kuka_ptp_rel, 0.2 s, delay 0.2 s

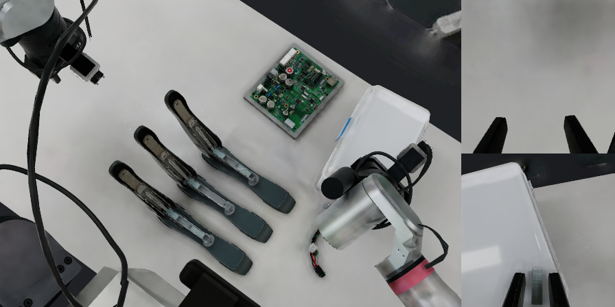R joints -75 -48 63 -99 -31 81 -3, 480 -139 166, 56 -14 -82, -23 -97 0, 24. L joints -85 107 -94 -89 -68 -58 2, 298 514 210, 0 0 -100, -100 -1 0, 59. Camera 142 -11 1090, 22 16 -96, 58 -81 0

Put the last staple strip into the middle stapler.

R: PTP_REL {A1 -0.04, A2 0.01, A3 0.00, A4 0.07, A5 -0.02, A6 -0.02, A7 -0.09}
R: GRIP(0.0)
L: GRIP(60.1)
